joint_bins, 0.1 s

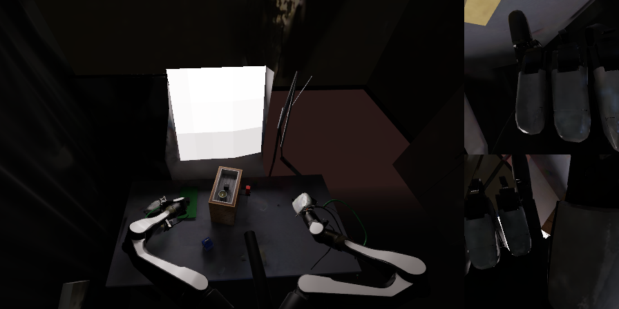R joints -33 -19 26 -99 -32 9, 376 -310 200, 20 -34 -92, -95 -30 -9, 64, tips 14 115 76, 16 25 82, 19 75 9, 38 72 0, 53 70 -9. L joints 34 -61 76 51 77 -45, 398 430 60, 22 -9 -97, 25 97 -3, 55, tips 27 -115 71, 28 -34 75, 21 -77 4, 37 -74 -6, 52 -73 -17. Camera -126 69 1165, 67 -1 -74, 0 -100 1

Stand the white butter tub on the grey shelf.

128 128 128 128 128 128 165 128 128 128 128 128 128 128 128 128 128 128 128 128 128 128 130 128 128 128 128 125 168 128 128 128 128 128 128 128 128 128 128 128 128 128 128 128
